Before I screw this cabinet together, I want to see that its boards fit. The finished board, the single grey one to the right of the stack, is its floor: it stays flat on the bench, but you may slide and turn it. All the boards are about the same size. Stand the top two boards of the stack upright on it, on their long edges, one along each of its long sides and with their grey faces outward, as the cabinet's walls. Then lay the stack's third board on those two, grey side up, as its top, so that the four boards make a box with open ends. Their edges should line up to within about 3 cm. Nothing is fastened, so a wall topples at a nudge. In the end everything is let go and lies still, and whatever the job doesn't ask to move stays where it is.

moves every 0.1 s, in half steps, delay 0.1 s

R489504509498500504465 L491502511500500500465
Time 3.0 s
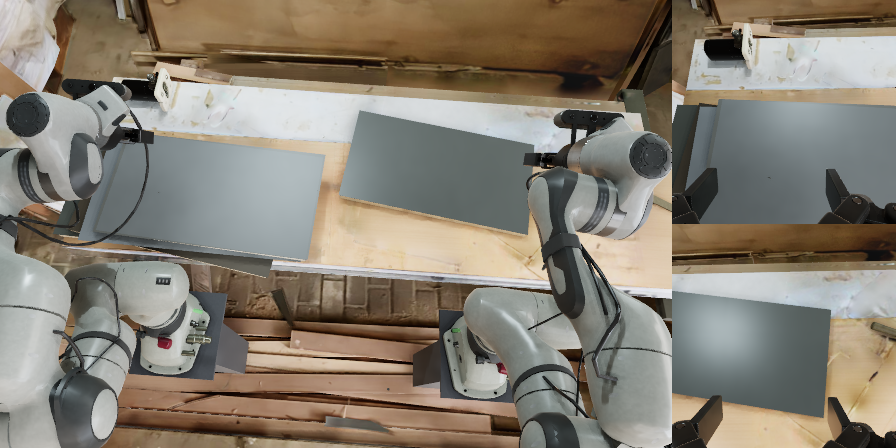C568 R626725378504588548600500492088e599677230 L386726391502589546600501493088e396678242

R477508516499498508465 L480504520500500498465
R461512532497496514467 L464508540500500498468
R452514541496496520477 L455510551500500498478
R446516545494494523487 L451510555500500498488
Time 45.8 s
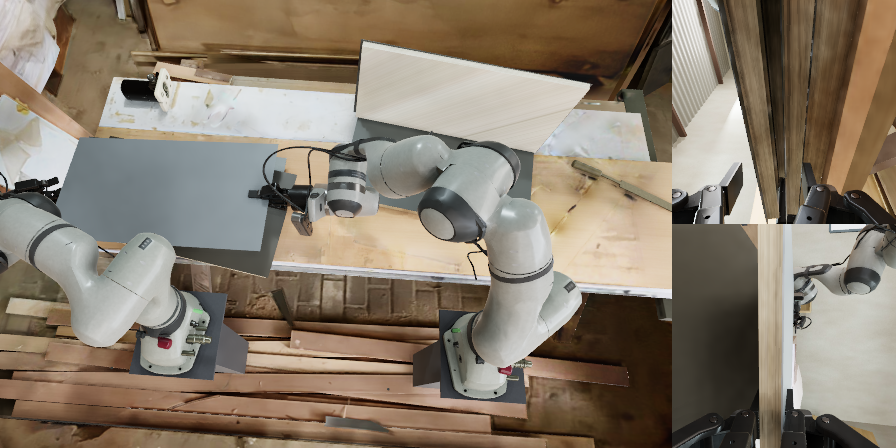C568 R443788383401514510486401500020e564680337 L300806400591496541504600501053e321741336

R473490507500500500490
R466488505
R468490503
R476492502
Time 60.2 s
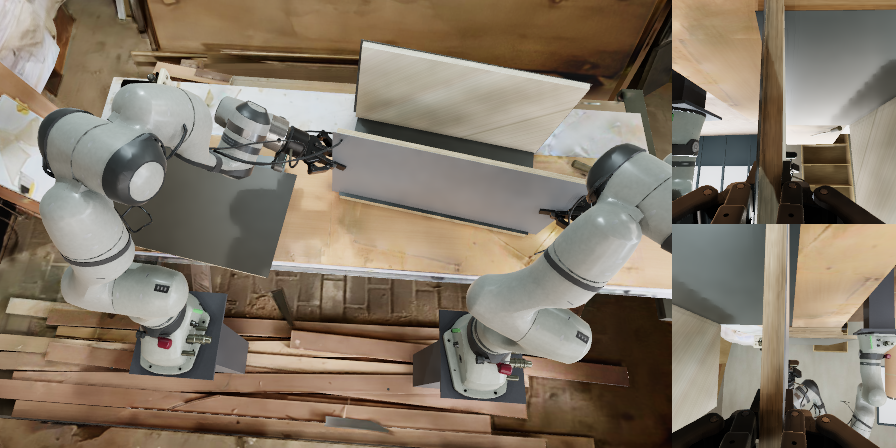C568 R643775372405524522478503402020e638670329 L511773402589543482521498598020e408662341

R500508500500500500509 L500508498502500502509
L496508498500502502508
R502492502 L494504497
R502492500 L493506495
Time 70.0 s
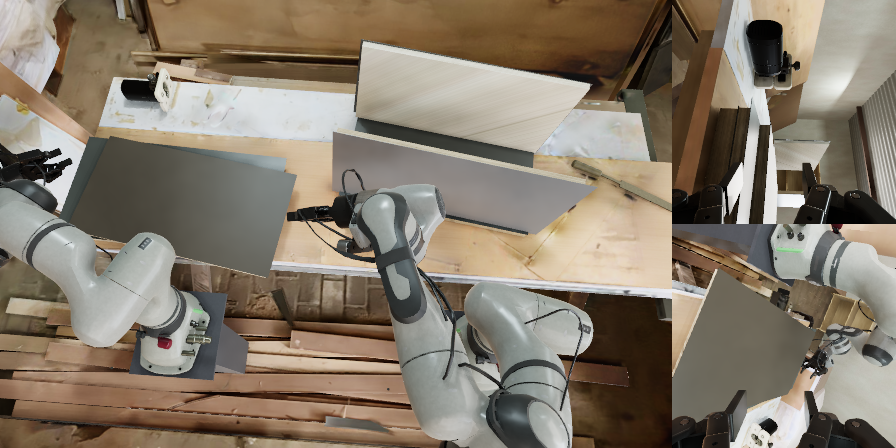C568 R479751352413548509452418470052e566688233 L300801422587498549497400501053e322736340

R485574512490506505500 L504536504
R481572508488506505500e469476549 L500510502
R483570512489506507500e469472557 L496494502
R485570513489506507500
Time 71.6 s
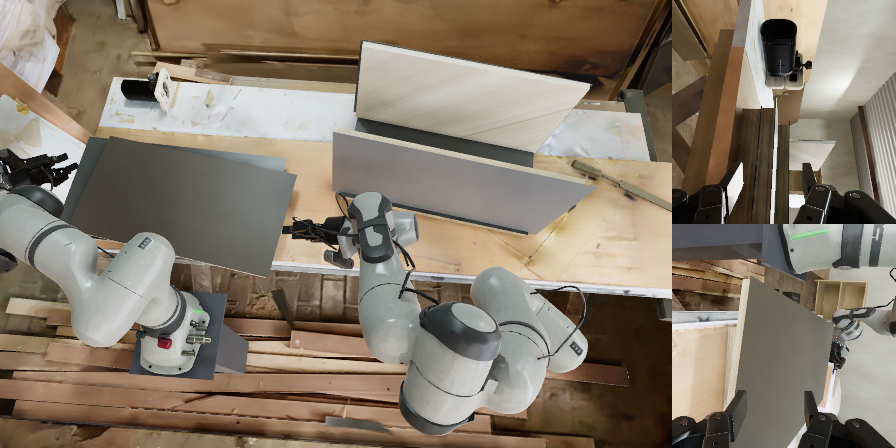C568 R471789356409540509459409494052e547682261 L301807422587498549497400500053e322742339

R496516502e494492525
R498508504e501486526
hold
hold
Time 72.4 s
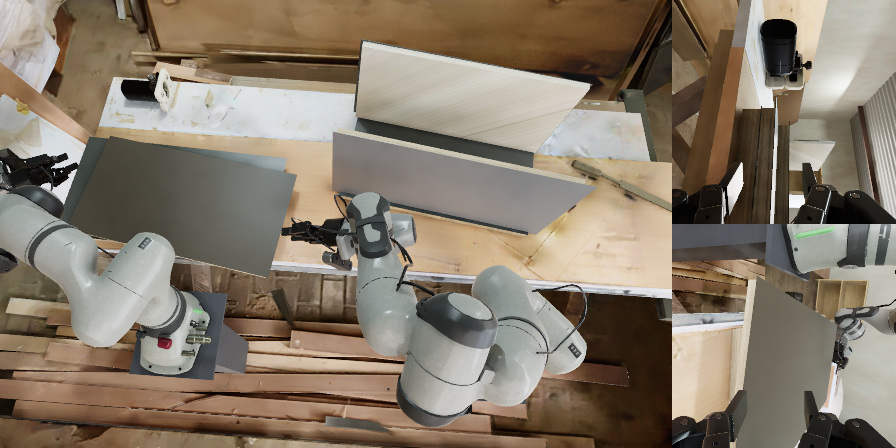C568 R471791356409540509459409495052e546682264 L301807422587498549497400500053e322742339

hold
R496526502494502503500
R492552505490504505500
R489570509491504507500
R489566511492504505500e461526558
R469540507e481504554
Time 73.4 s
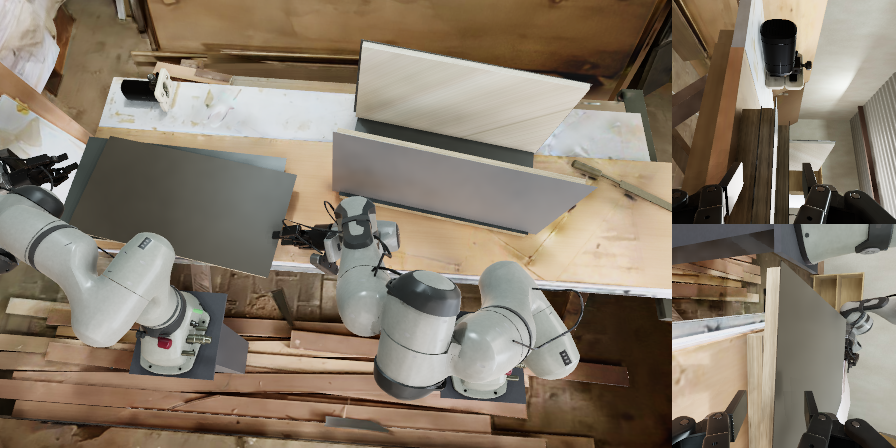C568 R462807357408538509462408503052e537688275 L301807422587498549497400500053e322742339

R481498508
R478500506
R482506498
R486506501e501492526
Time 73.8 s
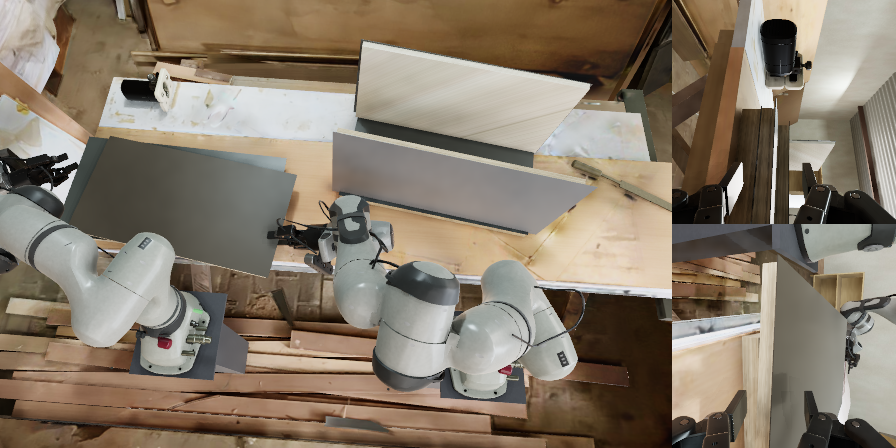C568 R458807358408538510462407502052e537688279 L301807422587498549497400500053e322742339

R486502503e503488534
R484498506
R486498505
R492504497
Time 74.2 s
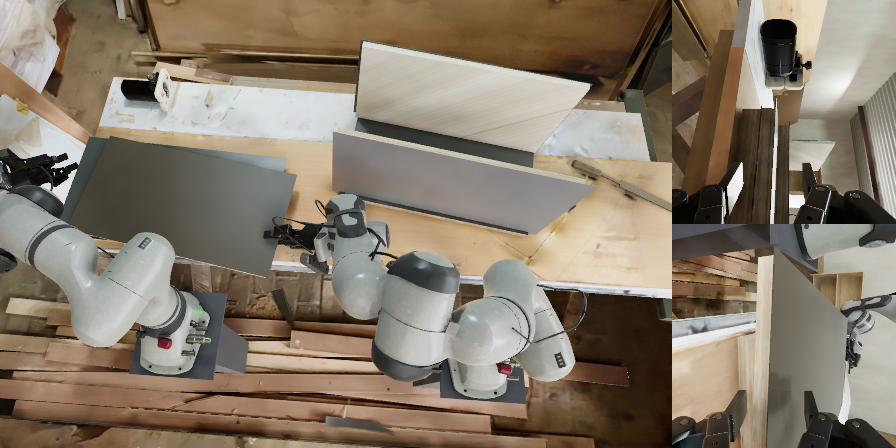C568 R455808359408538510462407503052e537687282 L301807422587498549497400500053e322742339

Re501496512
Re503494514
R500494502
R498496502
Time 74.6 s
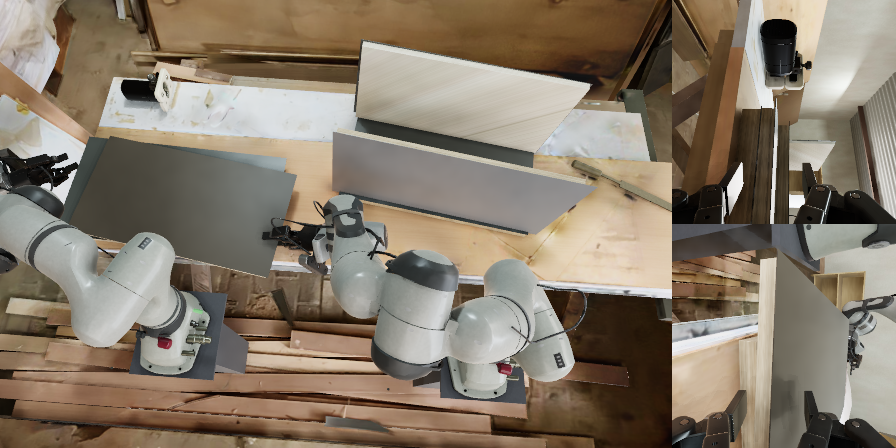C568 R455808359408538510462407503052e537687283 L301807422587498549497400500053e322742339

hold
hold
R500498500500500502460
R500498500500500502460
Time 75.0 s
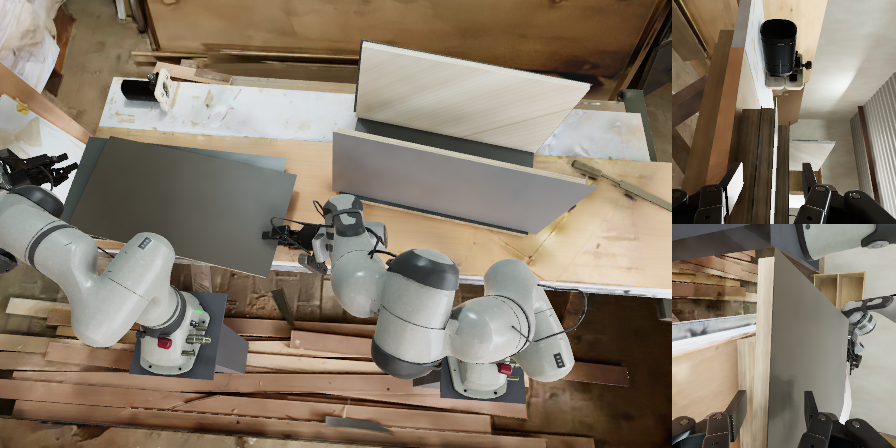C568 R455808359408538510462407503050e537687283 L301807422587498549497400500053e322742339

R500498500500500500460
R502498502500498500460
R500496502500498502470
R500496502500498500469
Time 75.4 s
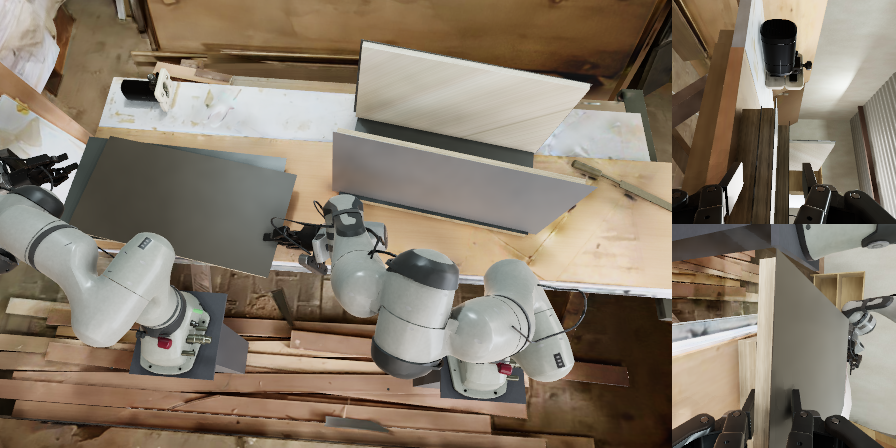C568 R455808359408537510463407503031e537687283 L301807422587498549497400500053e322742339

R500496500500500500469
hold
hold
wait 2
R498488502501500514490
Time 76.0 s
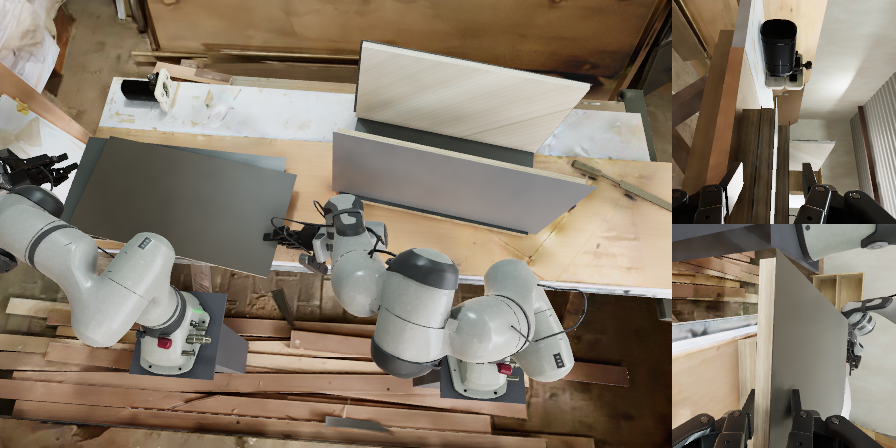C568 R455808359408537510463407503031e536688284 L301807422587498549497400500053e322742339

R498478502503500528490
R498470502505498536490
R499468506505500534472e498500559
R494460505503500530475e508486565
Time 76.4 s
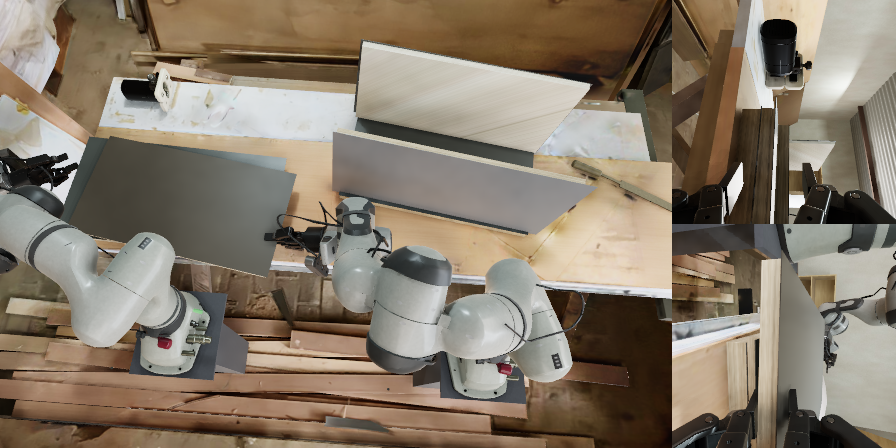C568 R455806358403523510478403501025e535689287 L301807422587498549497400500053e322742339

R495450507503500530476
R491446509502500518478
R486452497501500506480e530460521
R466448501498500500480e538452520
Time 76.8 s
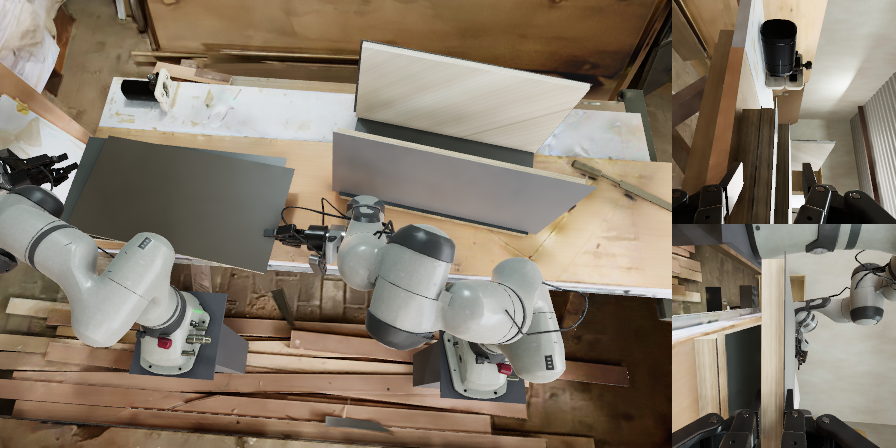C568 R454799358401510510490400501020e537686295 L301807422587498549497400500053e322742339

R453444513500500498480
R436460522
R423476516
R447484509
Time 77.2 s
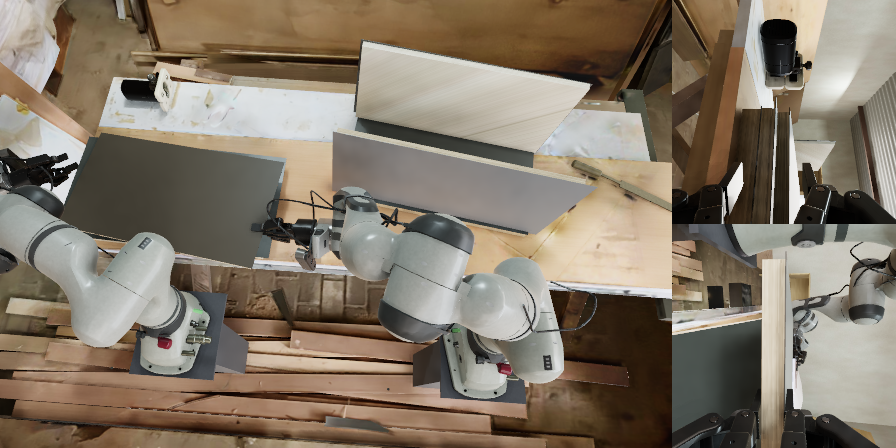C568 R444792361401513510487401501020e541682297 L301807422587498549497400500053e322742339

R453488513498500502490e493510513
R457486514e496508517
R447484517
R463484512
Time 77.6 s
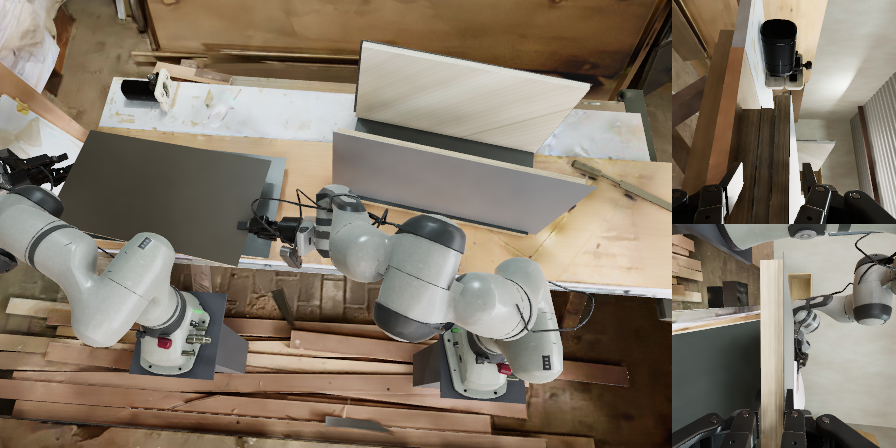C568 R435792363401514510486401502020e539684298 L301807422587498549497400500053e322742339

R477492506
R478490506
R471488509
R473486509
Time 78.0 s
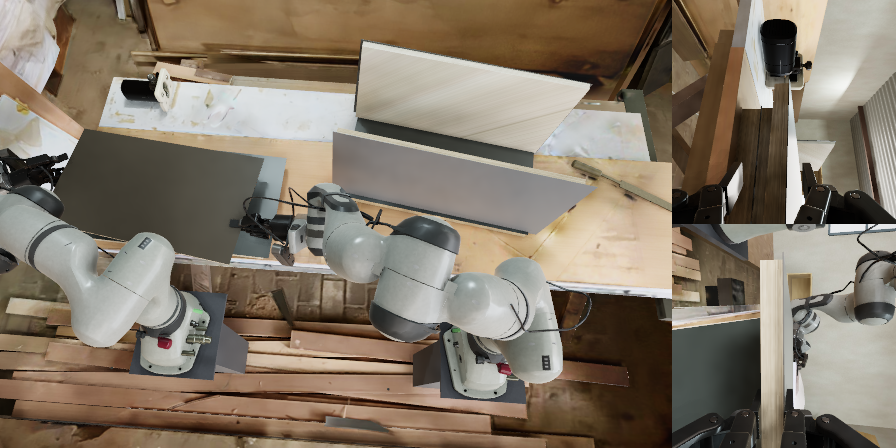C568 R431792363401514510486401502020e538686298 L301807422587498549497400500053e322742339

R479488508
R481488508
R479488508
R479488508
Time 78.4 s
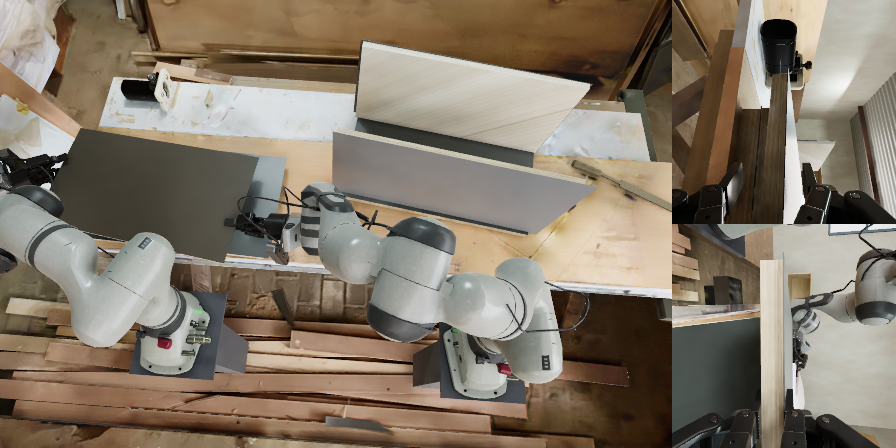C568 R428792364401514510486401502020e537688298 L301807422587498549497400500053e322742339

R484488506
R490488505
R494488505
R494488505
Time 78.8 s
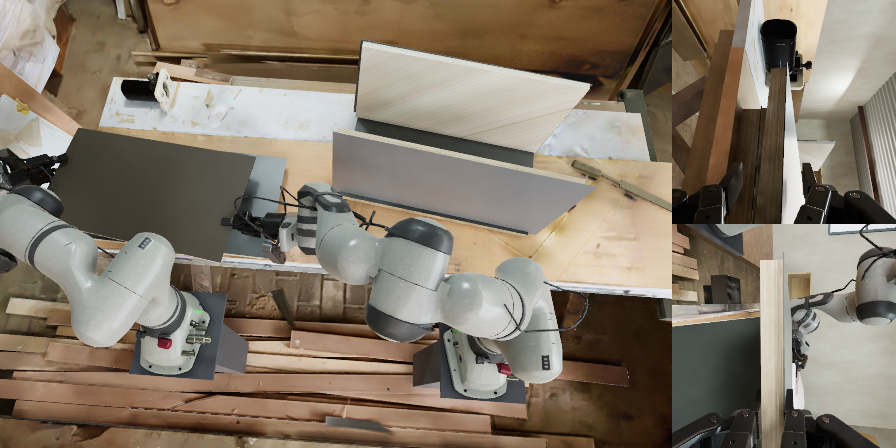C568 R426792364401514510486401502020e536689298 L301807422587498549497400500053e322742339

R494488505
R496490504
R498494500
hold
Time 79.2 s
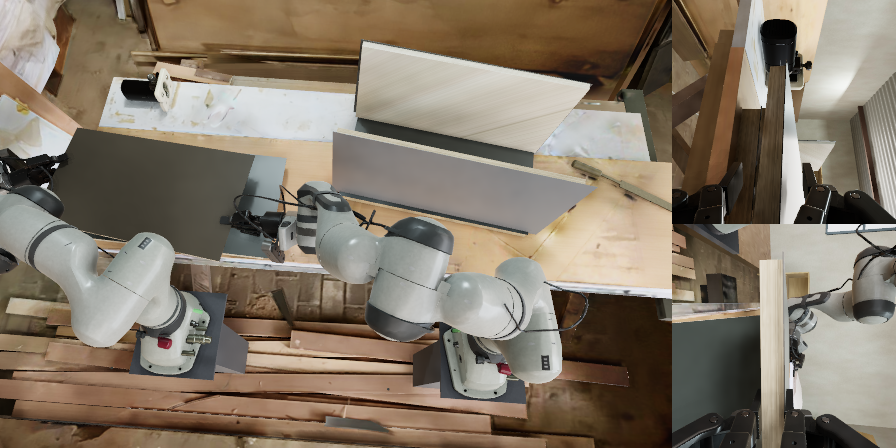C568 R426791365401513510488401502020e536689298 L301807422587498549497400500053e322742339

hold
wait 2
L498490500502500496460
R500498500502500504490 L498480500501500494460
R500498500503500506490 L496468498499500490460
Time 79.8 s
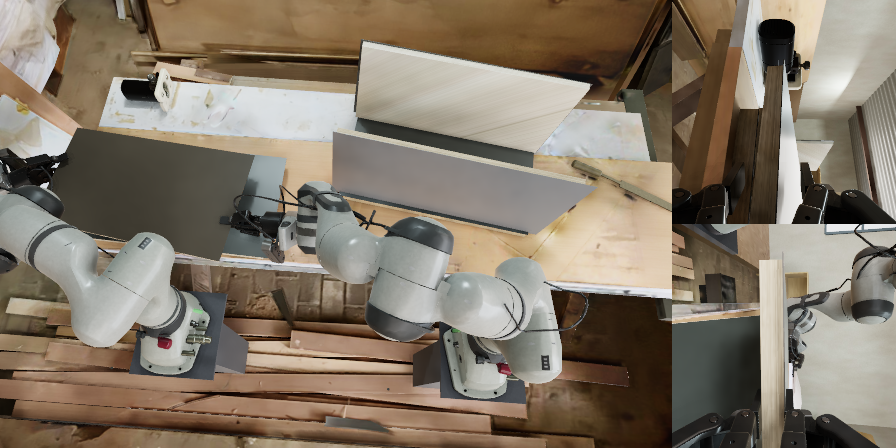C568 R426791365401512510488401502020e536689298 L301806422587496549496400500045e322742339

R500500500503502508490 L496464498499500490460
R504484502 L500448500501502492470
R506466503 L504434500502502496480
R512440503 L510418499502500498481
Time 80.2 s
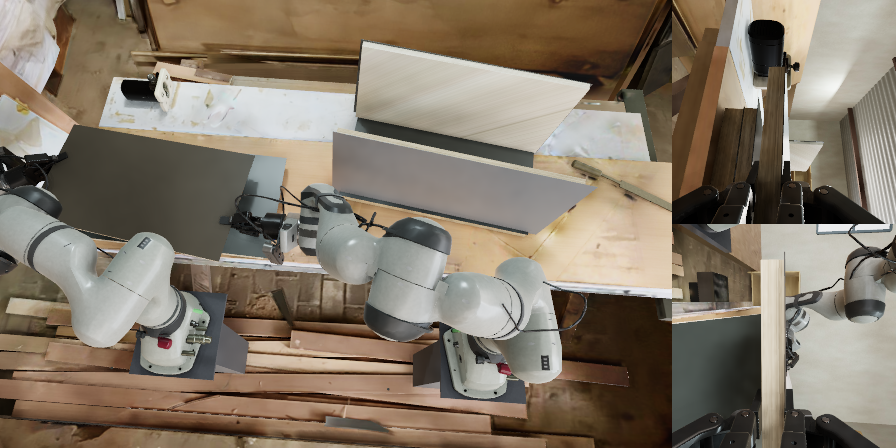C568 R426788365401507511493400500020e537687298 L300799423587493549492400501020e322737339

R516430502500500500490 L514408495502500500481
R520416500 L518390494502500500481
R522406500500498502490 L518378496502500502490
R524396502 L520370496
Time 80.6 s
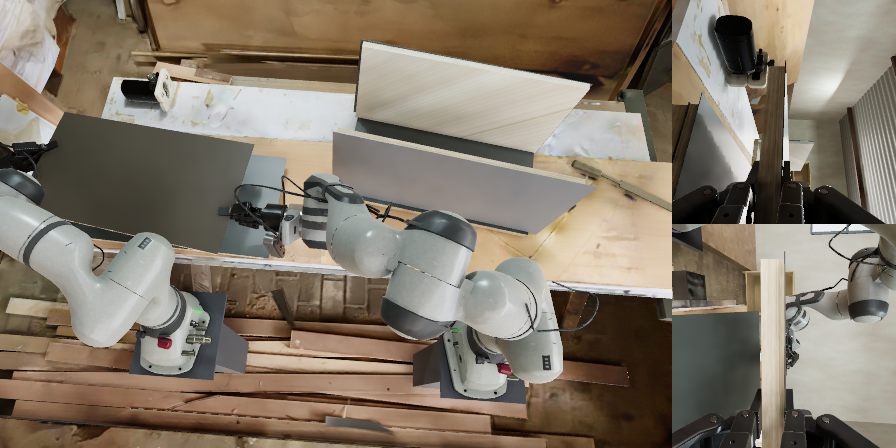C568 R428773365401506511494400500020e544678298 L302783422587494549493400501020e323720339

R524398500 L520372494500500502490
R522400498498498500490 L518378494500502500490
R520402498 L518376496500504502490
R524404500500498502490 L522374498
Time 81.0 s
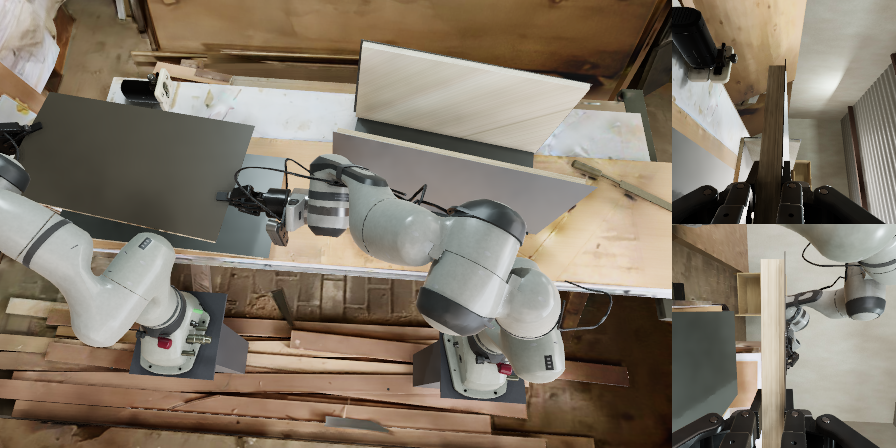C568 R432749366401504510496400500020e560665298 L306756421588496548495400501020e329698337

R528404499 L526374497502506502490
R538404500500498500490 L536378498502506500490
R544404502500496500490 L542380500502508500490
R559412504 L555386503502508500490
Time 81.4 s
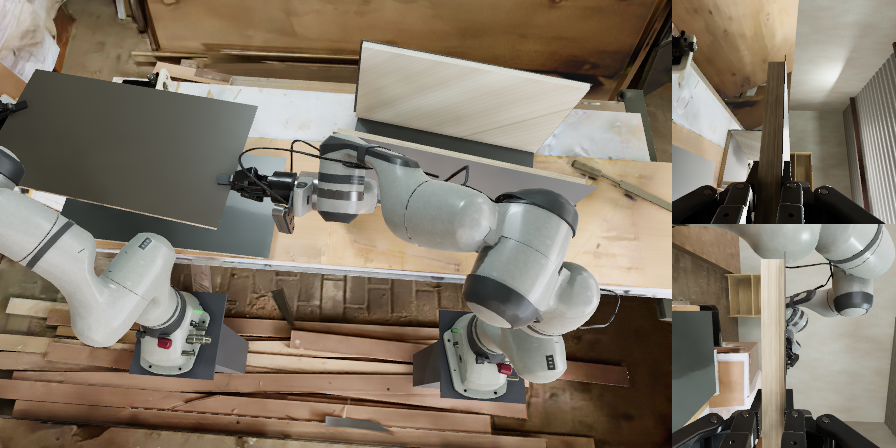C568 R439728367400502509498400500020e578657300 L312733421590498544498400501020e337684334

R565418504500496502490 L563390504502510500490
R575430503 L573404507500510500490
R579438506 L577416509500508498490
R577456507 L573436509502506498490
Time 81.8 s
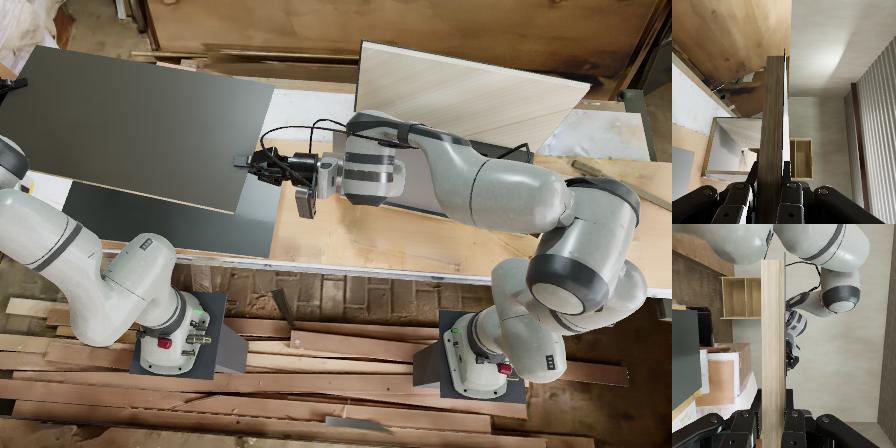C568 R454712369400500508500400500020e599653304 L327714422593500536499400501020e346674332

R569468505e601508530 L565452508502506498490
R561478504500498500490e589514529 L557462507502506500490
R563482506 L561464508502506500490
R569482507 L565466508500506500490
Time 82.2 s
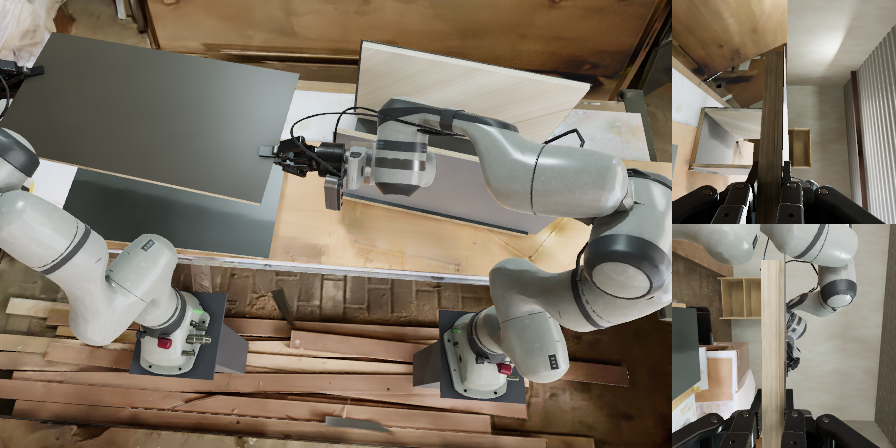C568 R465707370400500507500400500020e616654307 L339708424595499532499400500020e353668331

R569484505 L565472510500506498490
R569488505502496498490 L567478510502506498490
R571492505 L567482510502506498490
R571494507 L567484510500506500490
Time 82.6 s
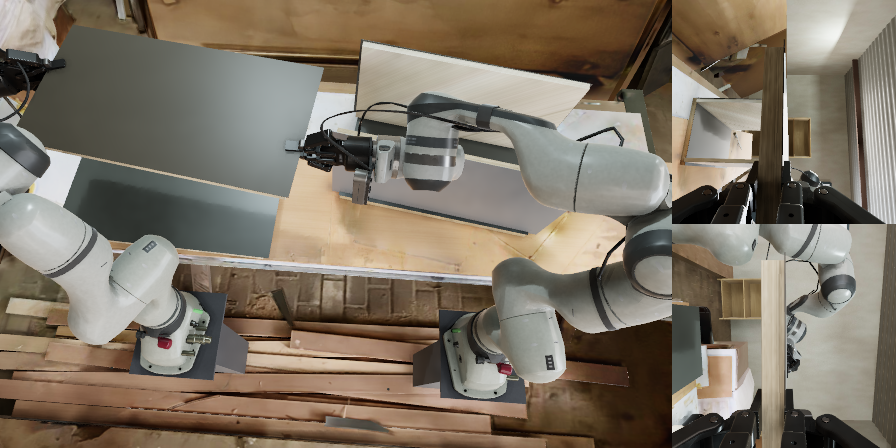C568 R479704372400500506500400500020e632658308 L353705425597499526499400500020e360664330

R571496507e582540500 L567484510500506500490
R571496507e578542496 L567486510502506500490
R569498507 L565488510502506498490
R571498507 L567490510502506498490
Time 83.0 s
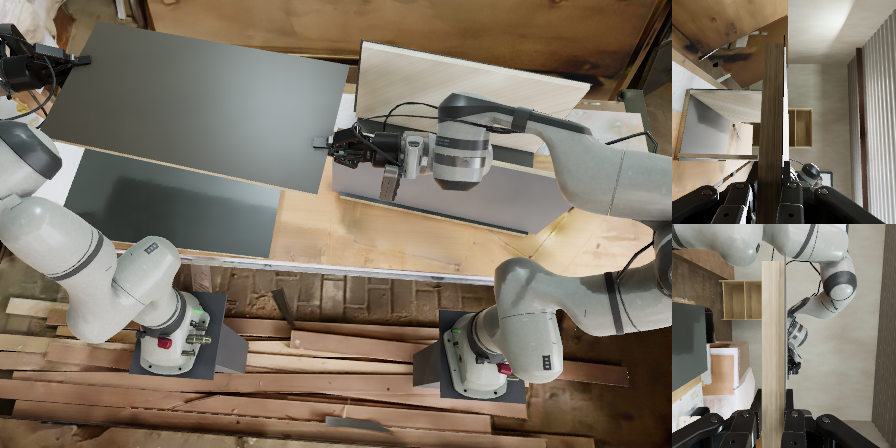C568 R496704374400500506500400500020e649666306 L369705427598500520500400500020e367660329

R571496509 L567488512502504498490
R571496507 L567486510502504498490
R571496507 L567486510502504500490
R571498507500498500490 L567488510500506500490
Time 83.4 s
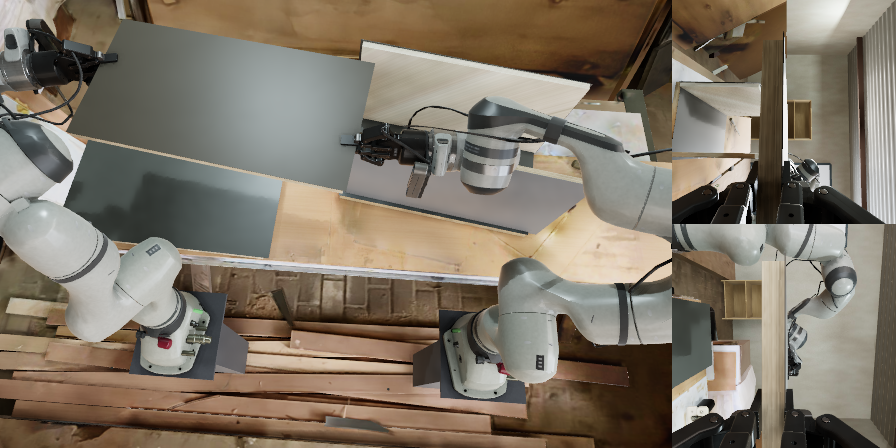C568 R508704376400500506500400500020e658672300 L382705429599500516500400500020e372659329

R569496509 L565488510500506498490
R571496509 L567488510502504498490
R571496509 L567490510502504498490
R571494509502498500490 L567488508
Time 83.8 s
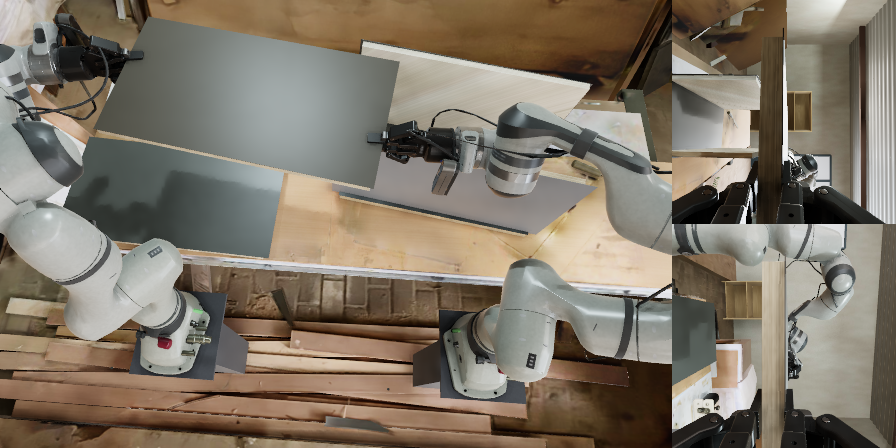C568 R524705378400500505500400500020e664677288 L398705431599500511500400500020e377657328

R571494509 L567488510500504498490
R571494509 L567488510500504498490
R571496509e483492445 L567490510
R571496509e475484448 L567488510502502500490
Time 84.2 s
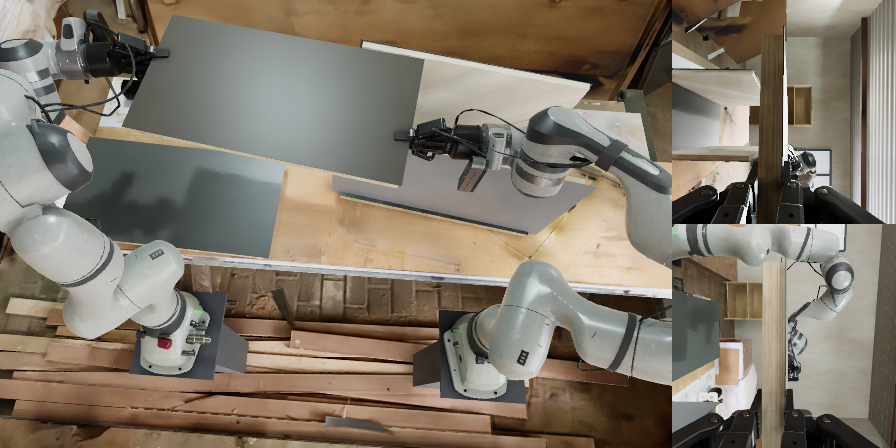C568 R537705380400500505500400499020e665679278 L410705433600500508500400500020e380656328

R573494511 L567488510502502500490
R570494513 L565488510
R572496513e480488476 L567490512500502498490
R574496513e470478479 L567488510
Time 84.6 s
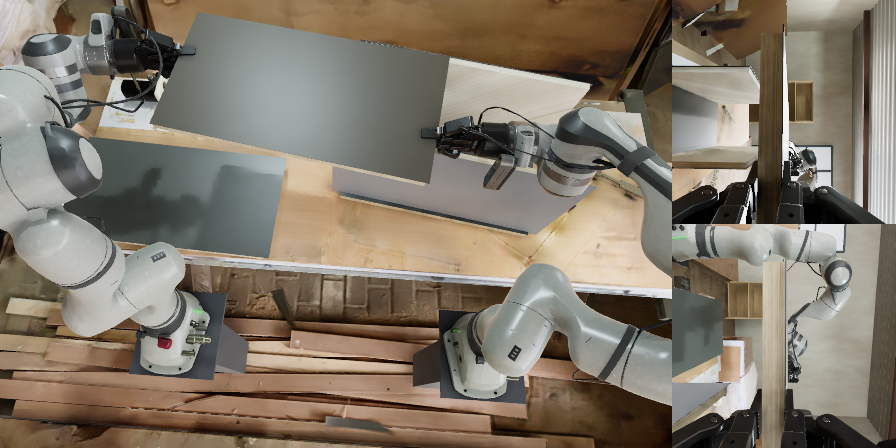C568 R553705382400500505500400499020e661678269 L426705435600500506500400499020e385655327

R574494513 L567486510
R572494513 L567488510
R572498513e480482500 L565488510
R572498513e470472503 L565488512
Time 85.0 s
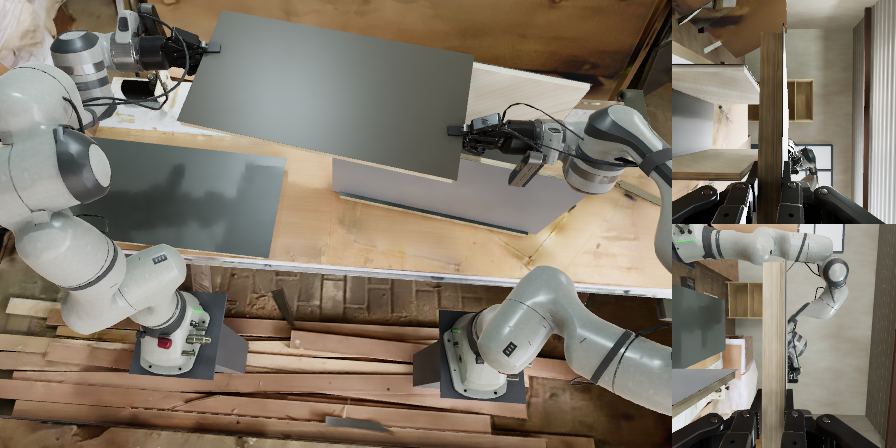C568 R565705383400499504500400499020e657675266 L439705437600500505500400499020e388655327

R574496513 L567488512
R572496513 L565488512
R570498513e486482517 L565488512
R572496513e476472524 L567488512
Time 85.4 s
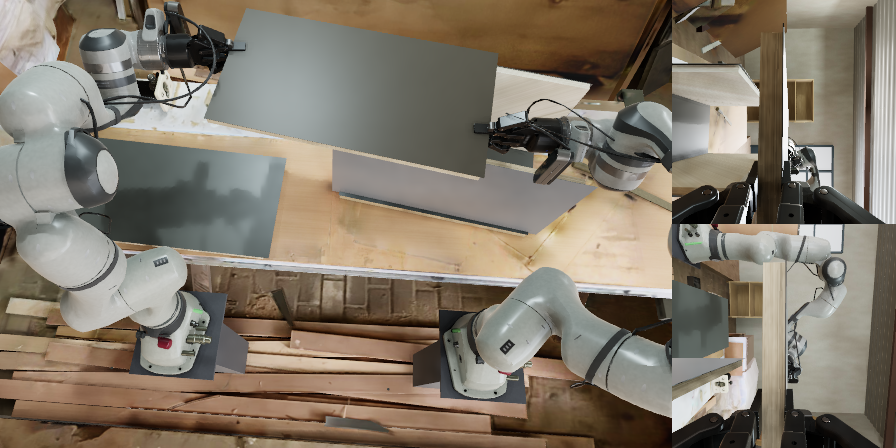C568 R582705385400499505501400499020e653672266 L455705439600500505500400500020e391655328

R572494515 L568486514
R570496515 L566488514
R572498515e493486531 L568488515
R572498515e486478540 L568488515
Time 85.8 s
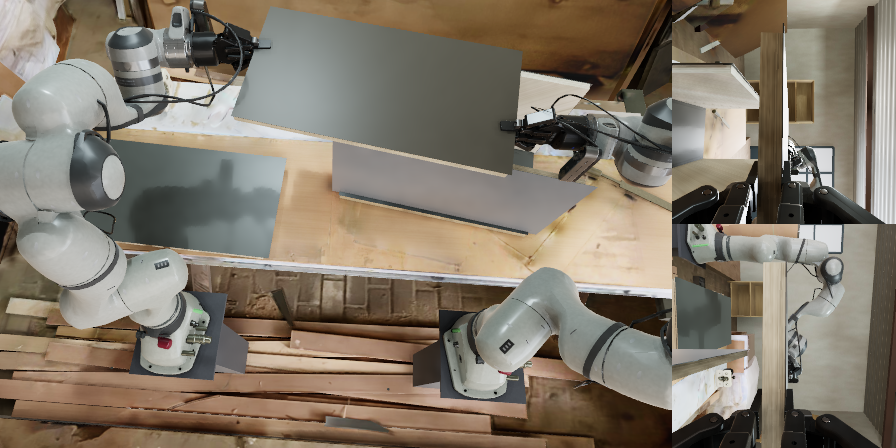C568 R594705387400499505500400499020e651669270 L468705441600500505500400500020e393655329

R570494515 L566486516
R570496515 L566486516
R572498513e504494540 L568486514
R572496513e498490544 L568486514
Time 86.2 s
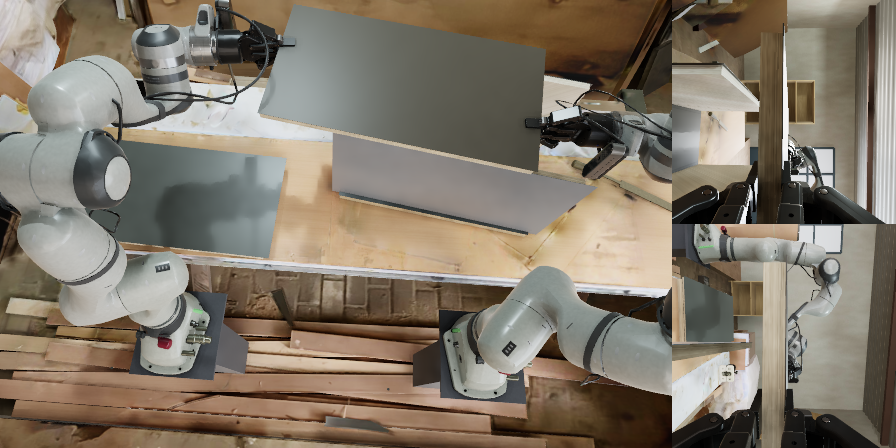C568 R610706389400499505501400499020e651667277 L484705443600500505500400500020e395657332

R572496515 L568488515502500498490
R570500515 L566490516
R572504513e522512536 L568492514
R573508509e520512536 L569498509
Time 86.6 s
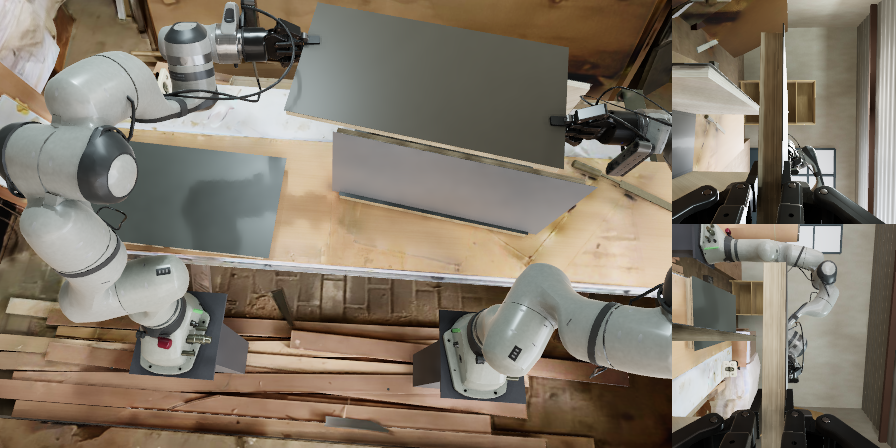C568 R624707391400499505501400498020e654668283 L498706445600500505500400500020e397659338

R569512511 L565506512
R563518512 L561512512
R561530508e533528527 L559520510
R559532506e525524532 L557522507
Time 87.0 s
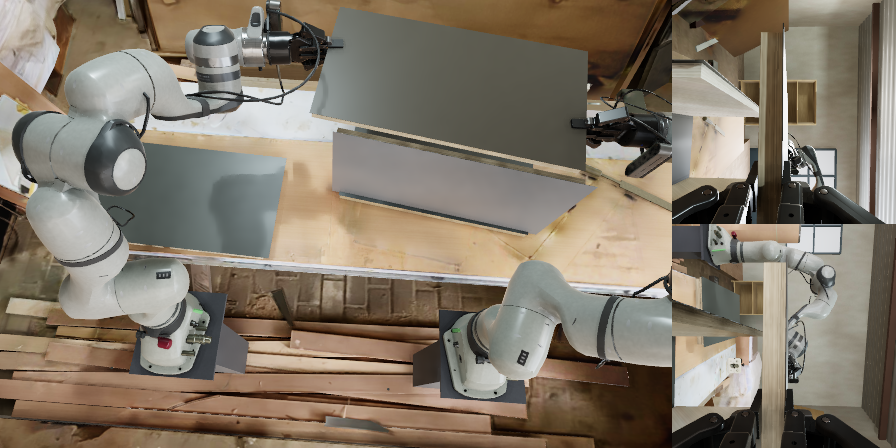C568 R638712392400499505501400499020e660673288 L511711446600501505501400500020e400662344

R551532507 L549526505
R531516507 L529510507
R524516502 L520506504
R520514502e502502518 L516504502
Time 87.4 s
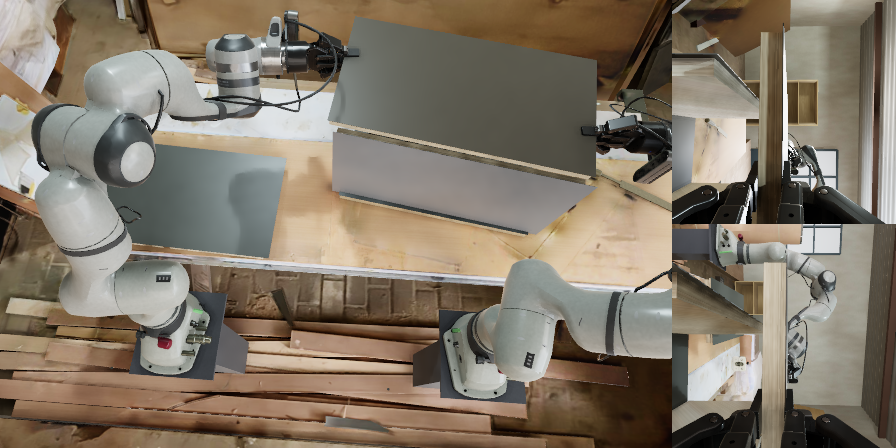C568 R645718393400499505501400498020e664677292 L519717447600500505500400500020e402666349

R520520502e500502522 L518512502
R518516504 L514508503
R514506503 L510498503
R514504501 L510496501
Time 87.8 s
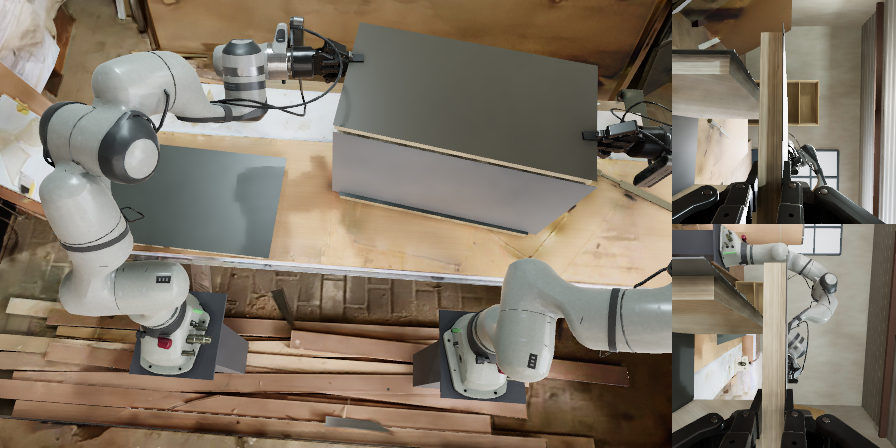C568 R648723393400499504501400498020e666679294 L522722447600500505500400500020e402668352

R514506501 L510498503
R512504503e495496515 L508498503
R510504503e494496517 L508496503
R510500503 L506494503
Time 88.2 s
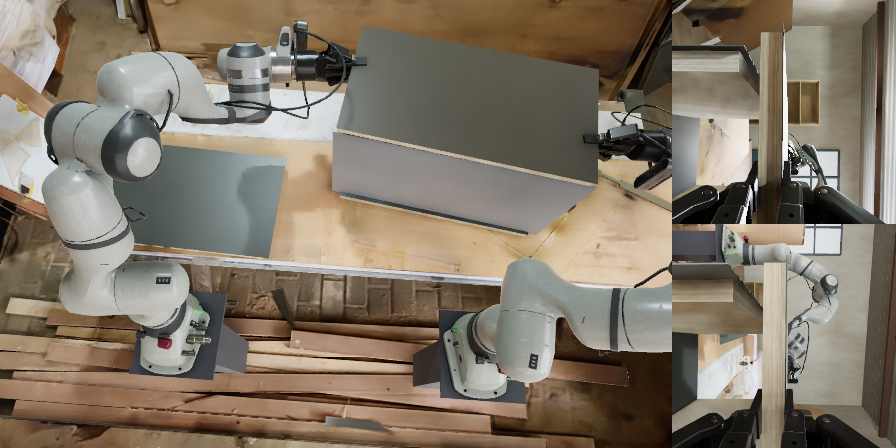C568 R650726392400499504501400499020e667680295 L523725447600501505501400500020e403669353

R506496501 L504488504
R506494501 L502486504
R504492502 L500484502
R502492502 L500484502
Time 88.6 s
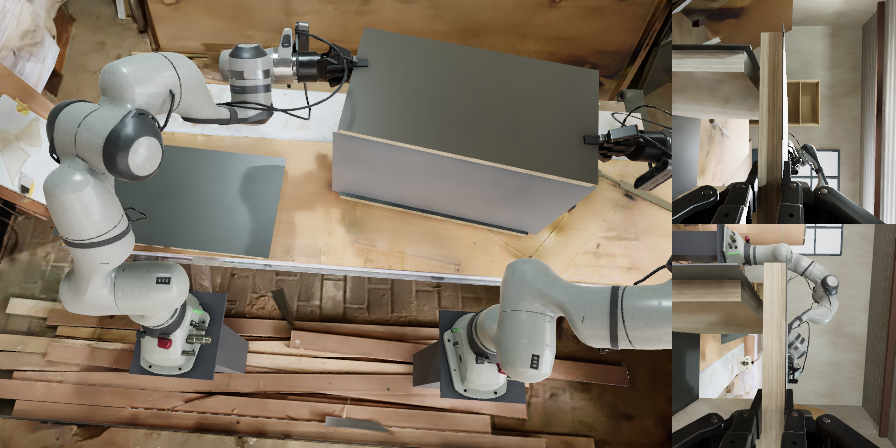C568 R650727392400499504501400498020e667680296 L524725447600500505500400499020e403669354

R502492502 L500484502
R502492502 L500484502
R502492502 L500484502
R502492502 L500486502
R502494502 L500490502
R502496502 L498496500
hold
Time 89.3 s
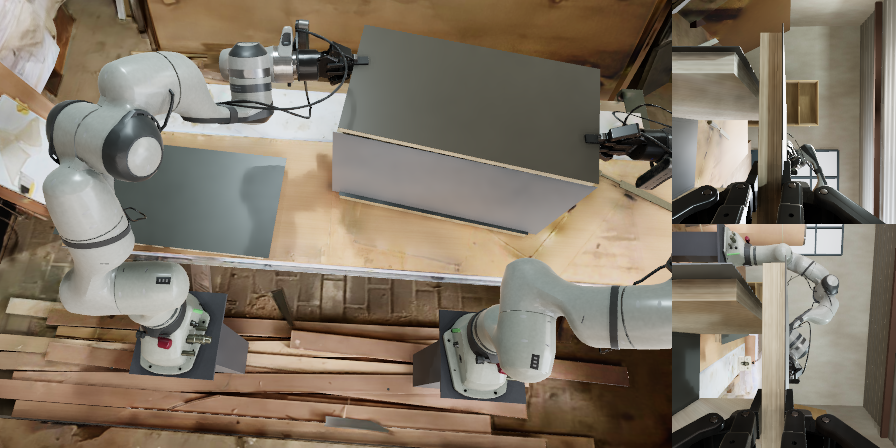C568 R651726393400500504500400499020e666680296 L524724447600500505500400499020e403669354

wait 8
R502508500 L500510500
R502514500 L500518500
R502518500 L500522500
R500518500 L500520500
R500516500 L500516500
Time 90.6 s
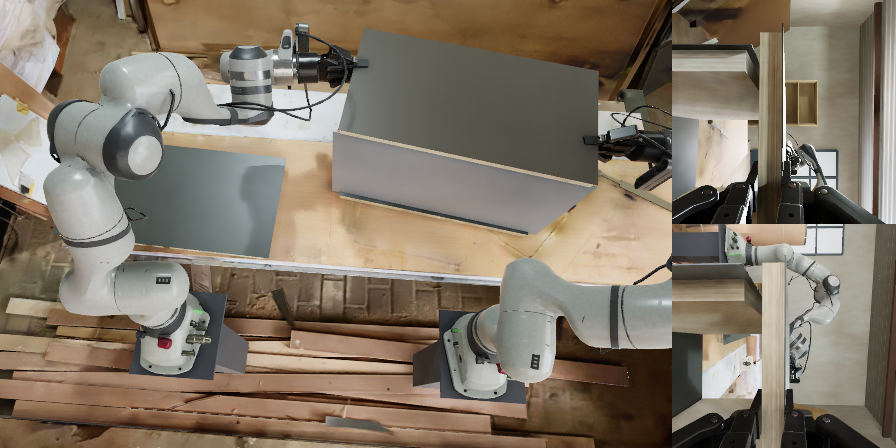C568 R651728393400500504500400499020e667681296 L524726447600499505499400499020e403670354

R500512500 L500514500
R500512502 L500512502
R500510502e497498510 L500512502
R502510500e497498510 L500510502
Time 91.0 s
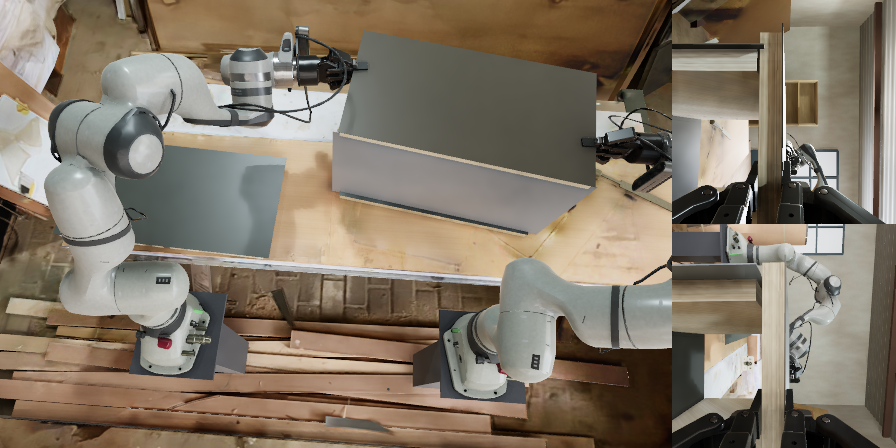C568 R651730393400500504500400499020e667681296 L524728447600499505499400499020e403670355

R500510500 L500512502
R500510500 L500510502
R500510500 L500510502
R500510500 L500510502
R500510500 L500510502
R500510500 L500510502
